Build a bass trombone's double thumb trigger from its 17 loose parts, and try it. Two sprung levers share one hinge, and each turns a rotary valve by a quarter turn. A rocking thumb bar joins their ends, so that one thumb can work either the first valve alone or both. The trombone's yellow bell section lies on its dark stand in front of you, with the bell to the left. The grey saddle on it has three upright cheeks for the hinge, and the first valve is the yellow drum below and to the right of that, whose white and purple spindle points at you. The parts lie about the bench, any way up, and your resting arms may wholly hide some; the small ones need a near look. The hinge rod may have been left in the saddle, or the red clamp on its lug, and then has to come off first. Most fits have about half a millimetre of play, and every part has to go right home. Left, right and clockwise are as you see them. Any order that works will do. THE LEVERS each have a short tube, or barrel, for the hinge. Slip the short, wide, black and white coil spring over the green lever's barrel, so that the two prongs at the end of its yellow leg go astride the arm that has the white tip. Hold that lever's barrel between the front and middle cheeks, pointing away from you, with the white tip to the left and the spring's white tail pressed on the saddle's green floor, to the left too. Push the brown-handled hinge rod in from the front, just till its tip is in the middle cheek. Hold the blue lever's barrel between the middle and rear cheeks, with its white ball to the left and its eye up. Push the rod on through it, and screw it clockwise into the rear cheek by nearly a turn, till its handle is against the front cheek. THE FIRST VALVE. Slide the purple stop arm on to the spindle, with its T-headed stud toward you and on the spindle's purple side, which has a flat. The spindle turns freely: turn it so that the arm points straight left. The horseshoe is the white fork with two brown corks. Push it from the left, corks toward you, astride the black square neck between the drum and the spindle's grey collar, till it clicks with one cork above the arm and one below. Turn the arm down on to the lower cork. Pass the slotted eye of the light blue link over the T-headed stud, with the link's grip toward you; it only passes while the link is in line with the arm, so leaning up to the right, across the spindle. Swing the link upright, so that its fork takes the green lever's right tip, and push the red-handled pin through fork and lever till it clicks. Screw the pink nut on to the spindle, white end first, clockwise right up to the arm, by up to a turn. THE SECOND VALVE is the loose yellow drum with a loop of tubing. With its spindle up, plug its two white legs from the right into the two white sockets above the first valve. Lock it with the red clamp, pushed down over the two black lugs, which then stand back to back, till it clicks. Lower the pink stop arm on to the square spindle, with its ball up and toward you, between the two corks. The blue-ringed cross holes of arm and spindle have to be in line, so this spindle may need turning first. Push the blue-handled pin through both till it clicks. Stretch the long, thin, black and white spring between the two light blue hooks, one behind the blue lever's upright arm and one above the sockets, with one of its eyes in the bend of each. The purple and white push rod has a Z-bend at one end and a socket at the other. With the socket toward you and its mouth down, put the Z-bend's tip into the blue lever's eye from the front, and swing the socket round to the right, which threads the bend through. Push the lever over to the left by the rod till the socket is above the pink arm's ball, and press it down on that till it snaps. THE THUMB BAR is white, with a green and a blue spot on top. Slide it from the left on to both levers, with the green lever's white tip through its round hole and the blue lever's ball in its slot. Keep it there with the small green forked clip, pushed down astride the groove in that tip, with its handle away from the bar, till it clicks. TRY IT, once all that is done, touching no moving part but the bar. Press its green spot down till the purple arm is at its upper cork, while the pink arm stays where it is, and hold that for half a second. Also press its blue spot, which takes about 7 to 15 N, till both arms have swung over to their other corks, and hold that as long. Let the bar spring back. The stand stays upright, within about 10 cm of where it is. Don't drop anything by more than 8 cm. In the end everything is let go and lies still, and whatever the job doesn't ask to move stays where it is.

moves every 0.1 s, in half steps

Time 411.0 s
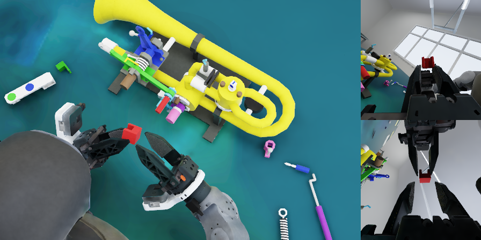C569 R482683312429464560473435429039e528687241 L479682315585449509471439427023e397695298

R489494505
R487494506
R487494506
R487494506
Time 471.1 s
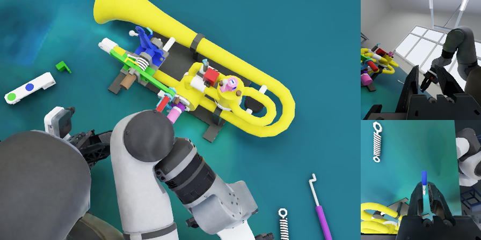C569 R515712281495600499411495455009e487642299 L473685314585449509471439427032e394694296

R496502496
R496502496
R498502496
hold
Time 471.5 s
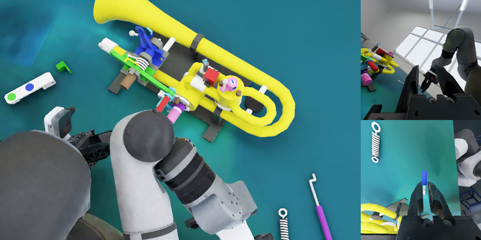C569 R514712281494600498411494455009e487642299 L473685314585449509471439427032e394694296

hold
hold
R502522513492512497492
R502542526485524492492
R510556547482532487492
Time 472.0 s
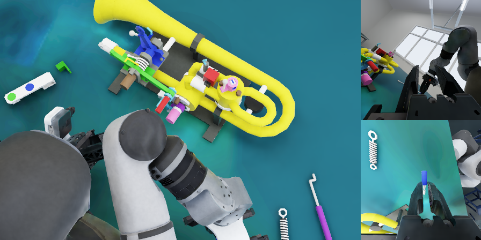C569 R514716281497599489407493464009e483645299 L473685314585449509471439427032e394694296

R508560556485534487492
R505558558490534489492
R504548561497530490492
R504538552496524493492
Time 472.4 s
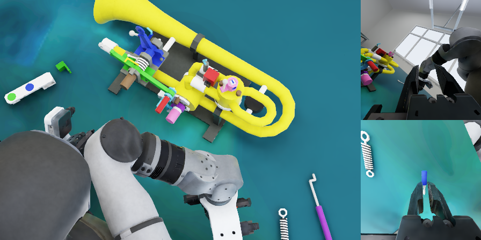C569 R515725287501598480402497481009e475656299 L473685314585449509471439427032e394694296

R502524535498512496492e491536496
R503520528e488538495
R504516527505500497492
R505516529507500496492
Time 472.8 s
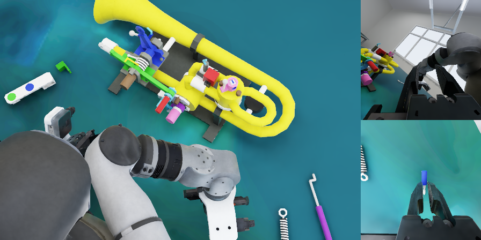C569 R515730288501597475401498488009e474663298 L473685314585449509471439427032e394694296

R502516526505500497492
R502514521e493528495
R502514521e491532491
R504510525506498499492
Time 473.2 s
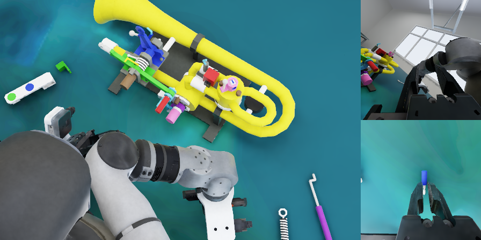C569 R515733289501597474401498489009e473667297 L473685314585449509471439427032e394694296

R505508529508498498492
R503508523506496499492
R501506520504496500492e495516494
R502502517e495514494
